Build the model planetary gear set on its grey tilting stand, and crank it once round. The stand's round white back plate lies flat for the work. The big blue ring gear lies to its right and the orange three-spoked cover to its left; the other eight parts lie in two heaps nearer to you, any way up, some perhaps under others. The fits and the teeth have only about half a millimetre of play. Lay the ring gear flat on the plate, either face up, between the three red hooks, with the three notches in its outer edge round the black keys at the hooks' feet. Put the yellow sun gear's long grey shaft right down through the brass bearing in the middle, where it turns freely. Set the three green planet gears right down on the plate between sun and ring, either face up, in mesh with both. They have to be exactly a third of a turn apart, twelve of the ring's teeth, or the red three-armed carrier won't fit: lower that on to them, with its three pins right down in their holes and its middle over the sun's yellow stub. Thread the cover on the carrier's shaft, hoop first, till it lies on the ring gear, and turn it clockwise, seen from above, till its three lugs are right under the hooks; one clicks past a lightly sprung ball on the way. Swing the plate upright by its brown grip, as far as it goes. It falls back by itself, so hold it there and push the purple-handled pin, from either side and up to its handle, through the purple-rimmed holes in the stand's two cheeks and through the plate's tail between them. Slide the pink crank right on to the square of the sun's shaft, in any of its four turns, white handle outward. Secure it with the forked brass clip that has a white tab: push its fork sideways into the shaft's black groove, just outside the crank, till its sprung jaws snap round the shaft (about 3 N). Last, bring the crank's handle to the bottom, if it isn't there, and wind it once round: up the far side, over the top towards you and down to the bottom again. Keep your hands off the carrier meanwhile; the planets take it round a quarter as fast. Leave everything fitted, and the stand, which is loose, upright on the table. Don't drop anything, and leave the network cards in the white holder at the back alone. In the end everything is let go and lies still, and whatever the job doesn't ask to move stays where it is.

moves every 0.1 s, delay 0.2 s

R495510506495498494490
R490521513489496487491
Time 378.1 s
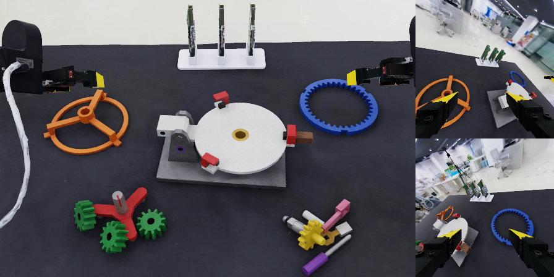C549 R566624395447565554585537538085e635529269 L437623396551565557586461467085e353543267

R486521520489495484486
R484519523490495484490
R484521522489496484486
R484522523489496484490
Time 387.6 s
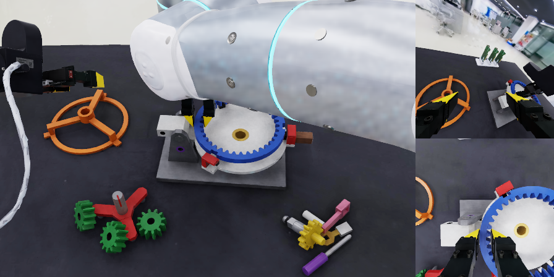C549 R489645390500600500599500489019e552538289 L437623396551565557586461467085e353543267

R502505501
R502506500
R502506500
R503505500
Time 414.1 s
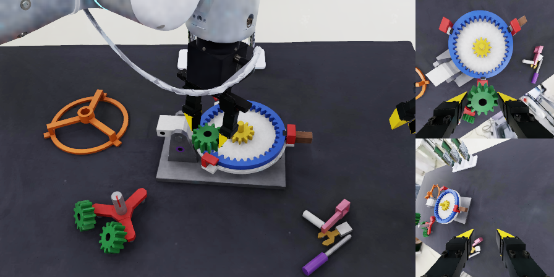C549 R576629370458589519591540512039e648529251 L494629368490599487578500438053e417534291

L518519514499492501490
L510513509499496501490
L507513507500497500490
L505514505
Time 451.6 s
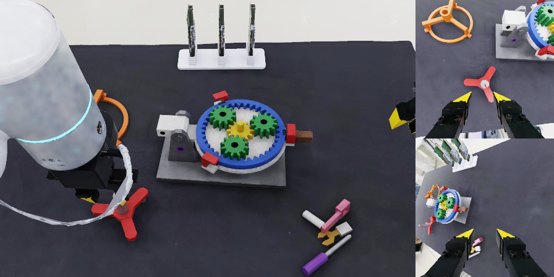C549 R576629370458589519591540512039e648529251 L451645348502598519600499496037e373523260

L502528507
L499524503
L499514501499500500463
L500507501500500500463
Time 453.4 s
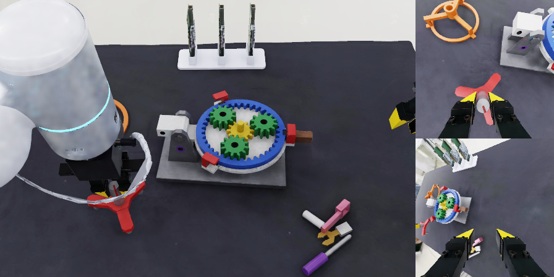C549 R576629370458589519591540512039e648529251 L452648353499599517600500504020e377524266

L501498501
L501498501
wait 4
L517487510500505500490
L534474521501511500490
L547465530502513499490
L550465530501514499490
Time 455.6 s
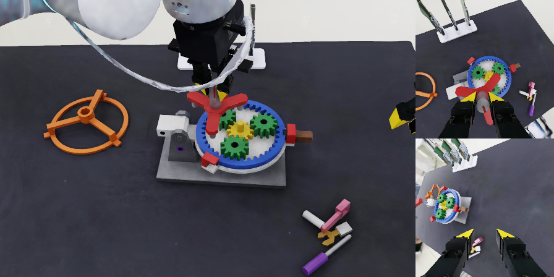C549 R576629370458589519591540512039e648529251 L498618382509598517587500452020e404531287

L512513507499503500490
L509513505499502500490
L507513504500502500490
L506514503500502500490
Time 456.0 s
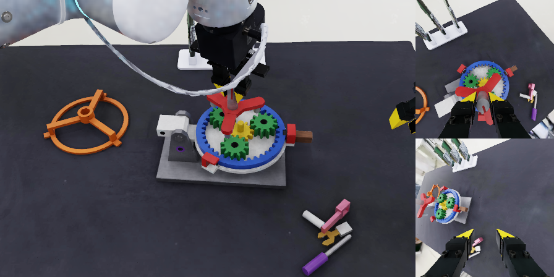C549 R576629370458589519591540512039e648529251 L505623386510598515583500444020e409536292

L504514502
L503511502499501500490
L503510502499502500490
L503509502
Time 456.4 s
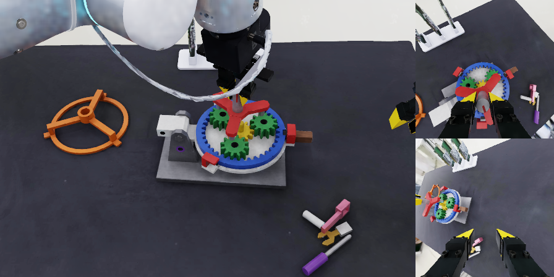C549 R576629370458589519591540512039e648529251 L507626387511598515582500442020e411538294

L503509502
L503509502500501500490
L502507501
L501506500
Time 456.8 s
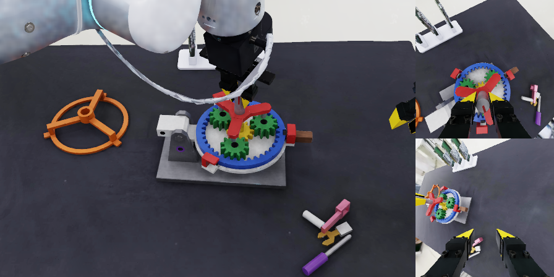C549 R576629370458589519591540512039e648529251 L508628388511598515581499441020e412539295

L500504500
L500504500
L499503500
L499503500
L500503500
L500502500
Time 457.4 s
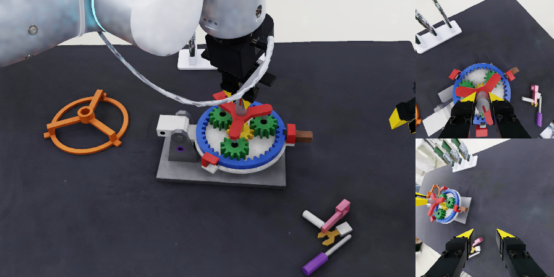C549 R576629370458589519591540512039e648529251 L508629388512598515580499440020e412540296

hold
hold
hold
L499502500
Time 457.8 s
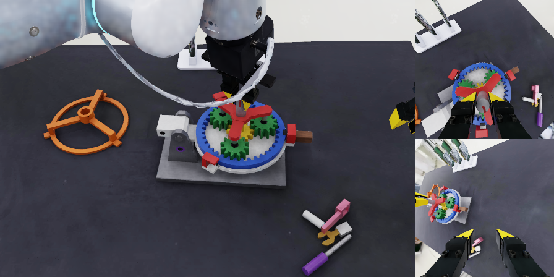C549 R576629370458589519591540512039e648529251 L508630388511598514580499440020e412540296

L499505500
L499506499
L499506499
L500505499
L500505499
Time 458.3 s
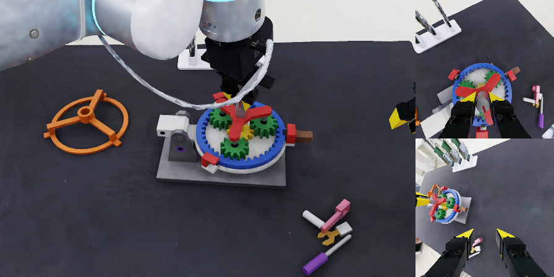C549 R576629370458589519591540512039e648529251 L508631388512598515580499440020e412540296

L499506499
L499505499
L499503499
L499502499
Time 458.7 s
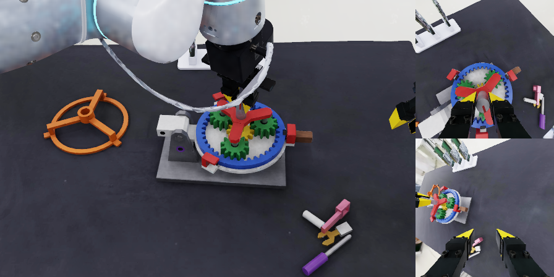C549 R576629370458589519591540512039e648529251 L509632388512598515580499440020e412541296

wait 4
L500502500
L500504500
L500506500
L500507500
L500505500
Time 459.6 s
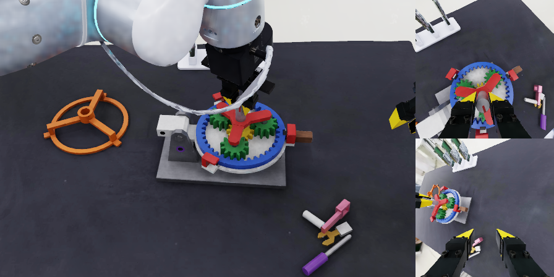C549 R576629370458589519591540512039e648529251 L508633388512598515580499440020e412541297

L500505500
L500505500
L500505500
L500503500
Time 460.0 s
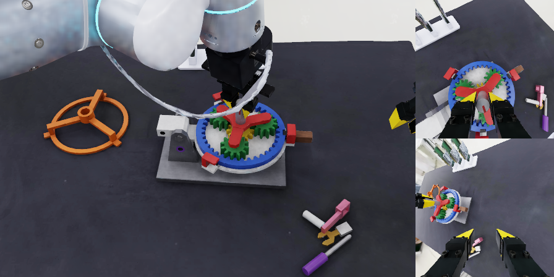C549 R576629370458589519591540512039e648529251 L508635388512598515580499440020e412542297

hold
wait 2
L500501500500500500514
L500501500500500500506
hold
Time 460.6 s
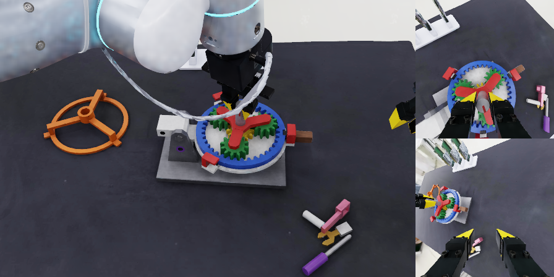C549 R576629370458589519591540512039e648529251 L508636388512598515580499440020e412542297

hold
hold
hold
hold
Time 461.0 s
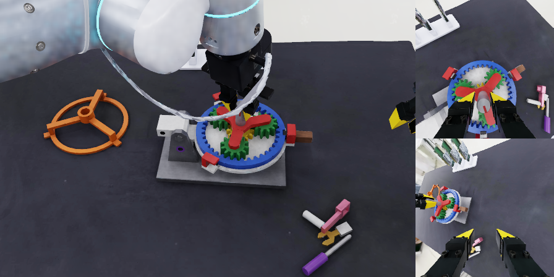C549 R576629370458589519591540512039e648529251 L508636388512598515580499440025e412542297

L500493499
L499487498
L499478497
L498471497
L487473503501505501500
L474478509500509502500
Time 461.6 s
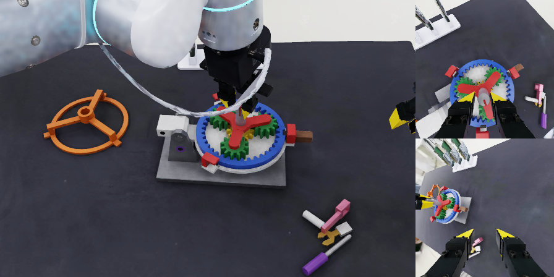C549 R576629370458589519591540512039e648529251 L507633387511598514580499440025e411540296

L476485510500505501500
L473494513500504500504
L468503512499507501500
L463508513499506501500
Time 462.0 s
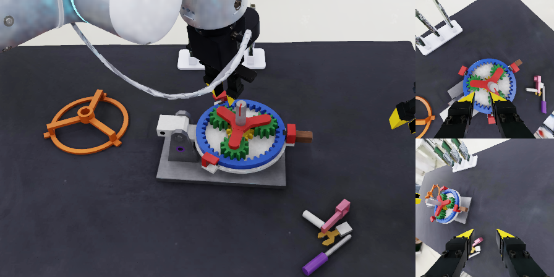C549 R576629370458589519591540512039e648529251 L500627389510599513574501432026e407538294

L472505510499503500500
L471505510499504501500
L468507510499507502500
L463508513499507501500
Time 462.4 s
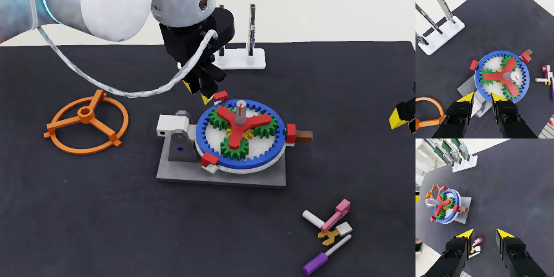C549 R576629370458589519591540512039e648529251 L489629393510599511567501426028e402540295

L472505510499503501500
L471505510499503501507
L469505511500507501507
L463507513499507501500
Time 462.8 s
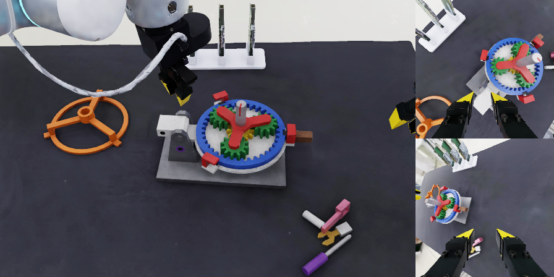C549 R576629370458589519591540512039e648529251 L478633396508599508559502420030e398542295

L471505510499503501500
L472505511499503501500
L469506511499507502500
L463508513499507502500
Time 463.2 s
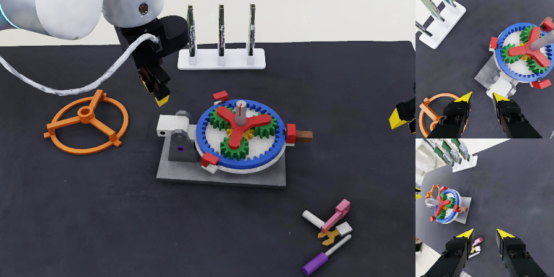C549 R576629370458589519591540512039e648529251 L467635400507600506551502414035e394544295

L472506510500504501500
L471506510500503501506
L467506511499506501506
L462507513499507502500
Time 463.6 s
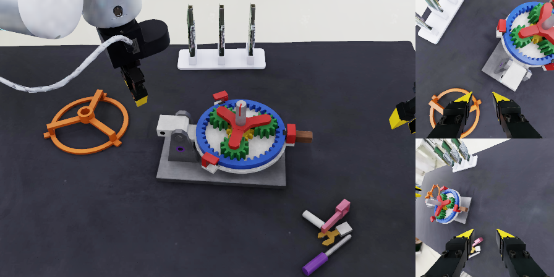C549 R576629370458589519591540512039e648529251 L457639404506600505543502410036e391546296

L471505511500503501500
L473505509499503501500
L468507510499507501500
L465508513499506501500
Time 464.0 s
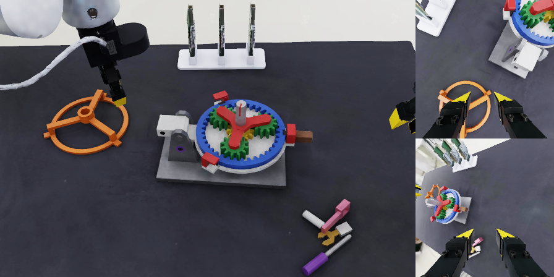C549 R576629370458589519591540512039e648529251 L446641407504600503536502407040e389548297

L473507509499504501500
L478506508500503501507
L481505506500504501507
L482505506499503501500
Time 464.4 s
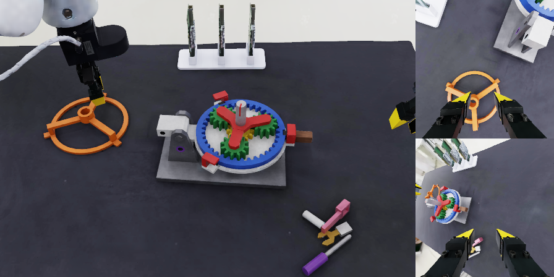C549 R576629370458589519591540512039e648529251 L434644411503600502525501403042e386551298

L484504505499502501500
L487503505500502501500
L490503503500502501500
L492503502
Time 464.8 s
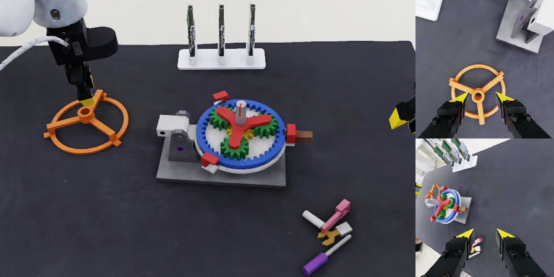C549 R576629370458589519591540512039e648529251 L428645413501600501521501402047e385552298

L493502502499502500500
L493502502
L494501503
L494501502500501500500
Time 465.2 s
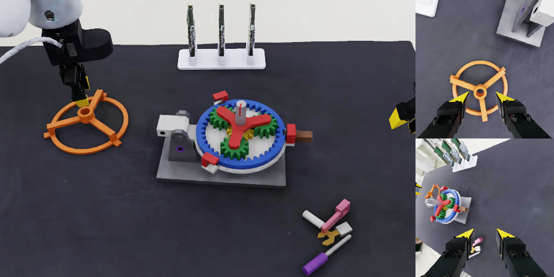C549 R576629370458589519591540512039e648529251 L425647414501600500518500402047e385553299

L496501502
L498500501
hold
hold
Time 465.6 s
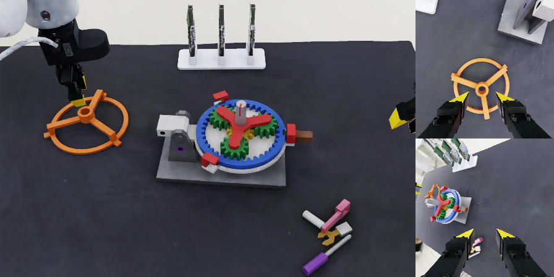C549 R576629370458589519591540512039e648529251 L424647415500600500517500402047e385554299

hold
L500513500
L499525501
L499532498
L500533497
L500525497
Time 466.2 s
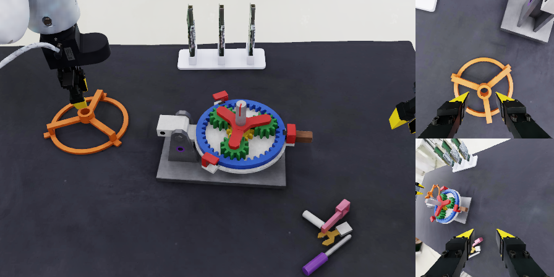C549 R576629370458589519591540512039e648529251 L424652416501600501517501401047e384556300

L500518498
L500509499499500501460
L500504499499500501460
L500501500500500500467
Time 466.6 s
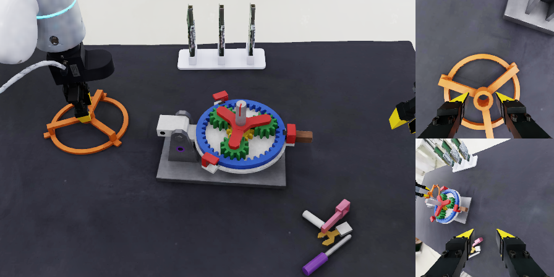C549 R576629370458589519591540512039e648529251 L423660415500600500517500401040e384559301

L500500500500500500467
L500500500500500500467
L500494500
L500487500
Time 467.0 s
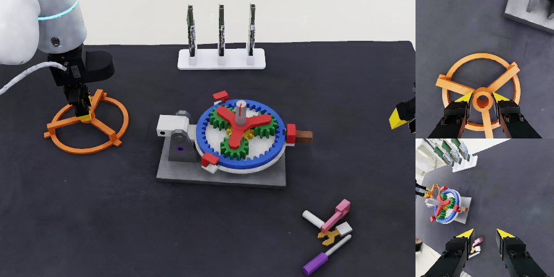C549 R576629370458589519591540512039e648529251 L423660415500600500517500401033e384559302

L500477500
L500469503
L500475504
L500486504
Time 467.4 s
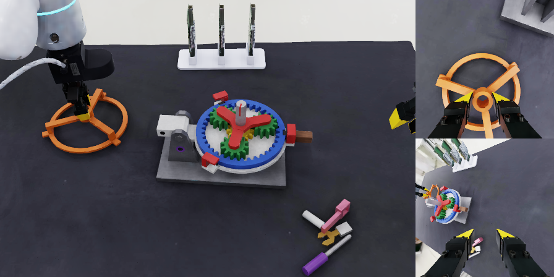C549 R576629370458589519591540512039e648529251 L424657414500600498517498401033e385558301

L500495502
L501497501
L501497501
L501498501
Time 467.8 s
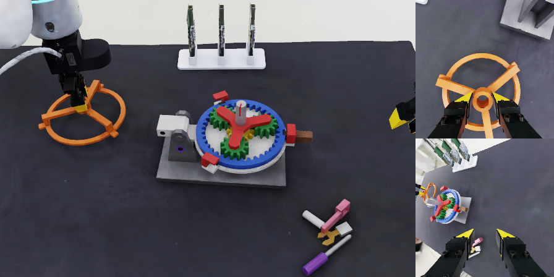C549 R576629370458589519591540512039e648529251 L423653415500600500517500401033e385556300

L501498501
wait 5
L514482495500495500490
L529465490500491500490
L540453490501491500490
L542450490502490500490
L541452490501490500490
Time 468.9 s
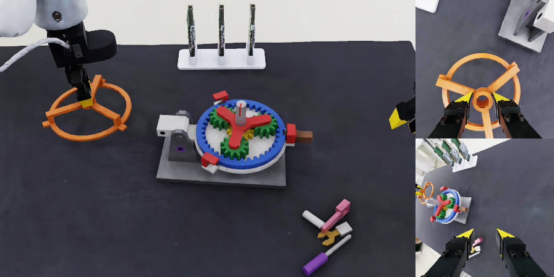C549 R576629370458589519591540512039e648529251 L430645412500600499527499404033e387552299

L540453489501491500490
L540453491501490500490
L540453490501490501490
L543457490502489501490
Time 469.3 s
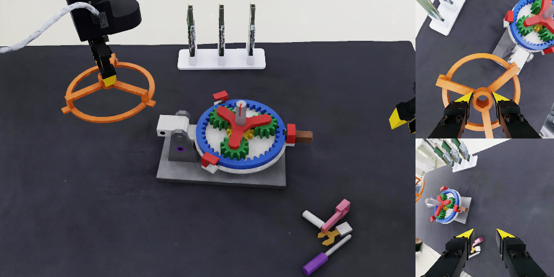C549 R576629370458589519591540512039e648529251 L445627407501600499542499409033e394544296

L548462488501488500490
L546476488501490500490
L542487490501491500490
L539493488500491501490
